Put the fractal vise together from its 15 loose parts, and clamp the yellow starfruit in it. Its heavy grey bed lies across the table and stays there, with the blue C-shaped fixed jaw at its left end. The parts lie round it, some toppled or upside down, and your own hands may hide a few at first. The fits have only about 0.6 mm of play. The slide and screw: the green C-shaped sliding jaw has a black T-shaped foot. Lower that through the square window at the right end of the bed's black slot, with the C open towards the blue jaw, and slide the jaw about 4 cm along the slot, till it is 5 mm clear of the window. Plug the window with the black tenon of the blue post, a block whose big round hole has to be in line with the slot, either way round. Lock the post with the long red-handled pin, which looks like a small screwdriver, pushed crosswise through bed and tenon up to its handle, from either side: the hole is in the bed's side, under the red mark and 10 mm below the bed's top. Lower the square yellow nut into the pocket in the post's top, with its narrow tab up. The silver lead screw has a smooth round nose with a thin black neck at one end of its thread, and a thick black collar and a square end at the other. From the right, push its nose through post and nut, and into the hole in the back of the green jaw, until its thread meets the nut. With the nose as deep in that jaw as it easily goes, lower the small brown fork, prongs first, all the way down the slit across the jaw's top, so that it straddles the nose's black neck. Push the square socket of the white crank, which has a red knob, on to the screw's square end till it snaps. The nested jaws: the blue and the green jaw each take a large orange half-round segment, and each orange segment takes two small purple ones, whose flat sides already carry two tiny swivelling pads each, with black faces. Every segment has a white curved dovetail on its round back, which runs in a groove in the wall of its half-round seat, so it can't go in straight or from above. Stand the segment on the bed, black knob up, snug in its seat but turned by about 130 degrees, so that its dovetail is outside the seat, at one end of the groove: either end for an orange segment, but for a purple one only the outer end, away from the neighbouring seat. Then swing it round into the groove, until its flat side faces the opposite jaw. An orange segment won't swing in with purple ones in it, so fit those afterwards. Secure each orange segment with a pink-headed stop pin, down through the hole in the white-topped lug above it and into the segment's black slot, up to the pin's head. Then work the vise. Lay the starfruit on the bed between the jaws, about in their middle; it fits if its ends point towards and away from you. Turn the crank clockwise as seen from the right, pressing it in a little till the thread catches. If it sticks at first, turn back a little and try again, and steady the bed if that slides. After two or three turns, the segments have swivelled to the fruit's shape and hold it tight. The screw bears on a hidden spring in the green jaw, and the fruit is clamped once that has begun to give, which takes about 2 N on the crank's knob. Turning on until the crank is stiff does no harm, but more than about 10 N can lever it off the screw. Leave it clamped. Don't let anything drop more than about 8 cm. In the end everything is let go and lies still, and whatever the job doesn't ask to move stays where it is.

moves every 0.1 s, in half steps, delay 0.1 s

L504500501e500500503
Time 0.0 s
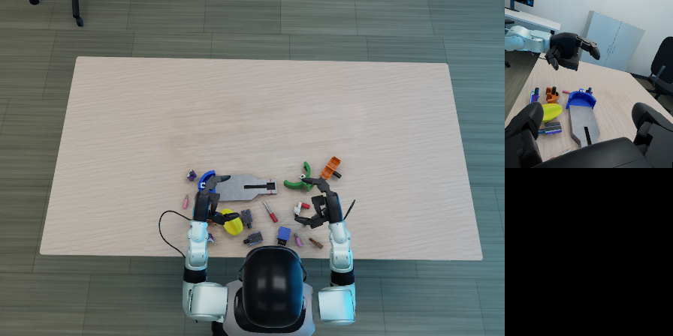C572 R540737309402507519516470594096e569753240 L491742312595508529476463589094e466757239

L516496503500508500500e496500510
L533494505500516503500e492498525
L552492508499526507500e487496539
L567492505498534509500e485492551
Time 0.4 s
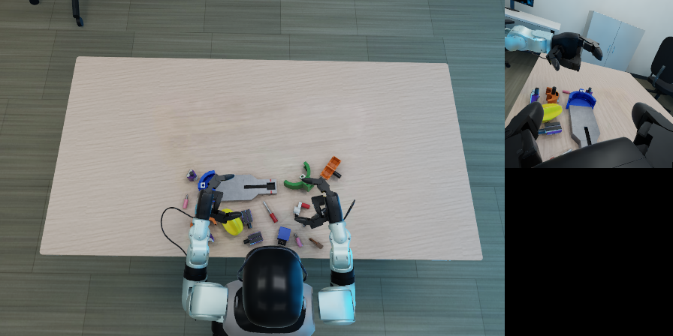C572 R540737309402507519516470594096e569753240 L496740313597509522483461591094e465756244

L578494501497540513500e483488559
L585500497494544519500e481482568
L586508492492544528500e480474575
L583518490490544536500e482466579
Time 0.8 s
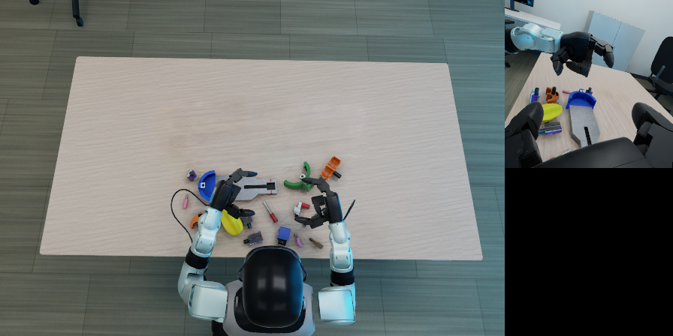C572 R540737309402507519516470594096e569753240 L508739313598519500507461592094e462754253

L570528489491540545500e480456581
L553538490491536553500e482446579
L532548496490528560500e481436577
L508554507491518566500e484426571
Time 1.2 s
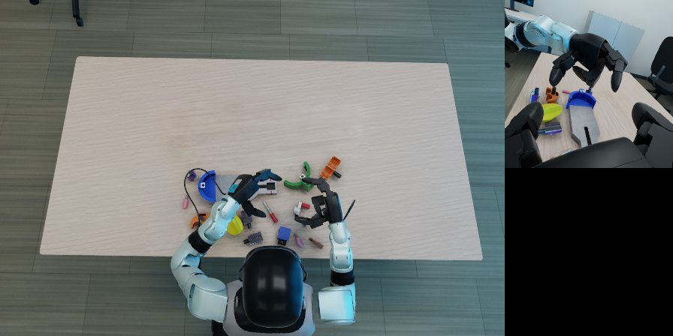C572 R540737309402507519516470594096e569753240 L521743311583549474543472586094e458744269

L479552521494506571500e483418562
L450546536497494574500e484414552
L424536548500484574500e486410541
L402522558502474571500e485410529
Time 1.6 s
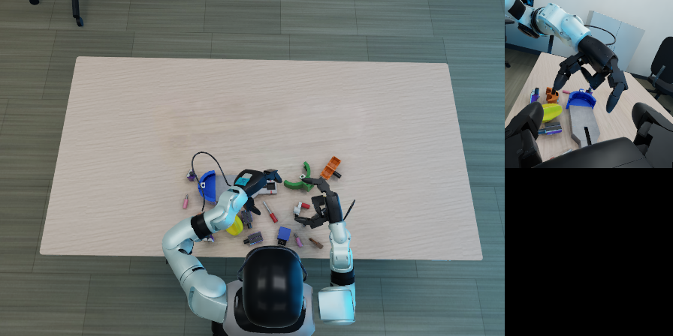C572 R540737309402507519516470594096e569753240 L517750314557577471553493584094e456731278

L384502564505464565500e484410518
L373484565508456558500e485414508
L361468563511450552500e486418498
L364454554512446545500e487426491
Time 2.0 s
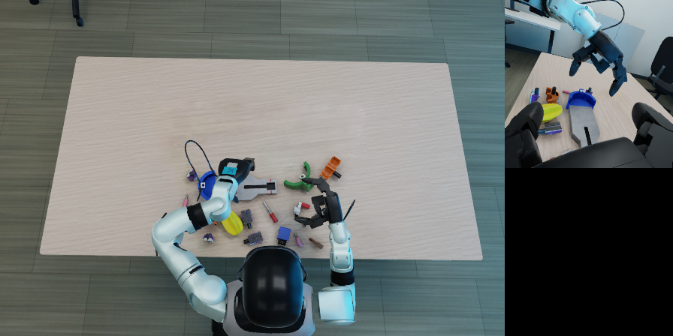C572 R540737309402507519516470594096e569753240 L497751324526595481536508593094e453715282

L367444544513446537500e488434487
L373440533514446530500e489442482
L384440524514450523500e489452480
L399444516513454516500e490460481
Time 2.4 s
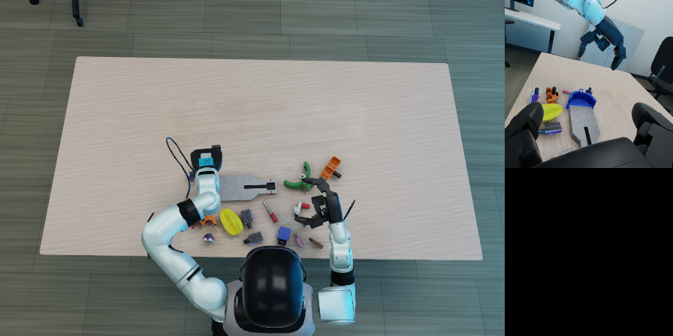C572 R540737309402507519516470594096e569753240 L475743330507599492506508600094e450704280

L418450509511462512500e492470482
L440456509510470506500e495478488
L461466509510480504500e497486492
L478472510510488501500e498490496
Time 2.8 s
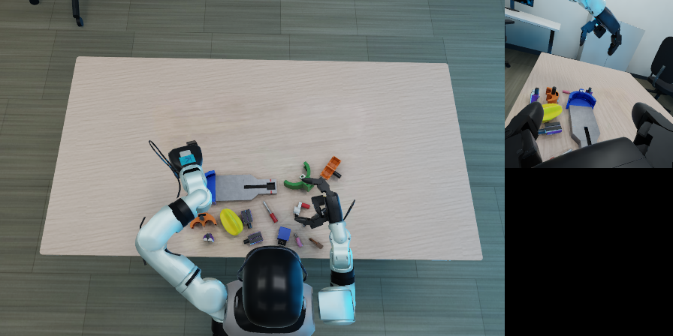C572 R540737309402507519516470594096e569753240 L462738330500600495487505599094e449699277

L489476509508494499500
L494478510508494499500
L497476513510496498500
L497476513510496498500
